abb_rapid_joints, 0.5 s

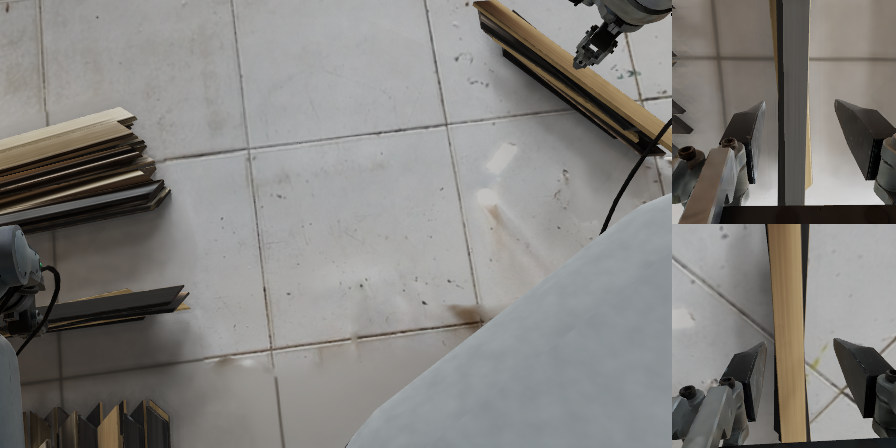R joints -44 13 -31 81 68 -40 -11, 309 -530 121, 8 2 -100, 24 -97 0, 46. L joints 38 -58 8 -79 -125 2 -82, 459 262 122, 4 6 -100, 89 -46 1, 46. Camera 113 50 1188, 19 -14 -97, -60 -80 0
T_ROB_R: MoveAbsJ [-44.2,12.9,-30.6,80.8,67.9,-40.3,-11.3], vmax, fine, tool0;
T_ROB_R: g_MoveTo 46.2;
T_ROB_L: MoveAbsJ [37.9,-57.8,7.8,-79.2,-124.6,2.3,-82.0], vmax, fine, tool0;
T_ROB_L: g_MoveTo 45.8;

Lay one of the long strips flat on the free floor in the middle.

T_ROB_R: MoveAbsJ [-43.8,12.8,-31.1,80.9,68.1,-40.2,-11.3], vmax, fine, tool0;
T_ROB_R: g_MoveTo 45.5;
T_ROB_L: MoveAbsJ [37.1,-57.1,9.9,-78.1,-125.4,1.5,-80.4], vmax, fine, tool0;
T_ROB_L: g_MoveTo 45.3;
